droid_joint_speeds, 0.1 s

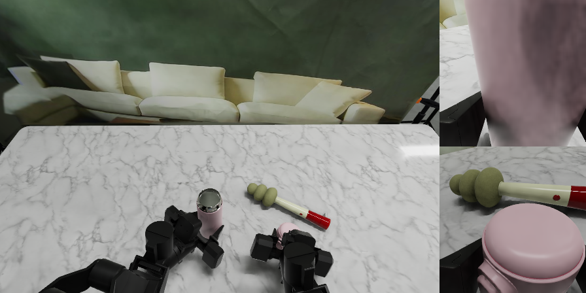R joints 12 98 21 49 17 20, 380 -189 40, 89 -10 -45, -19 -97 -17, 60. L joints -19 119 38 64 22 6, 420 11 46, 72 -64 -26, -66 -75 -1, 61. Camera 83 -12 707, 68 0 -73, 0 -100 0

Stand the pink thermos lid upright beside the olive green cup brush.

[0.00, 0.29, -0.10, 0.54, 0.04, -0.29, 0.47, 0.00, 0.00, 0.00, 0.00, 0.00, 0.00, 0.46]
